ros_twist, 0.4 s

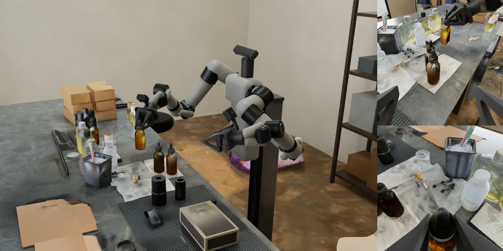R 593 94 148, 60 67 -44, 75 -66 0, 27. L 400 409 189, 59 -78 -22, -80 -60 0, 88. Base. Camera 1010 1698 758, -35 -87 -34, -93 37 0

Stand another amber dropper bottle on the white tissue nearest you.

right_twist: {linear: {x: -0.167, y: 0.216, z: -0.032}, angular: {x: 0.02, y: -0.01, z: 0.46}}
right_gripper: {position: 0.014}
left_twist: {linear: {x: 0.000, y: 0.000, z: 0.000}, angular: {x: 0.00, y: 0.00, z: 0.00}}
left_gripper: {position: 0.090}
cmd_vel: {linear: {x: 0.000, y: 0.000}, angular: {z: 0.000}}
